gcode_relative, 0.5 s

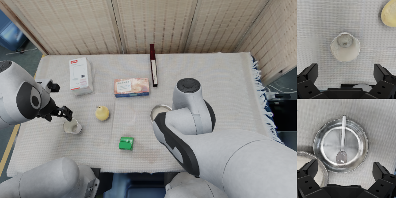R 259 -210 118, -16 -9 -98, -97 -20 17, 85. L 251 330 181, -15 -4 -99, 6 -100 3, 85. Camera 77 -85 859, 40 4 -92, 6 -100 -2

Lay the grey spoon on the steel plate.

T1 G91 G1 X-0.3 Y0.4 Z0.6 A0.0 B0.0 C0.0 S85.0
T2 G91 G1 X0.0 Y0.0 Z0.0 A0.0 B0.0 C0.0 S84.6
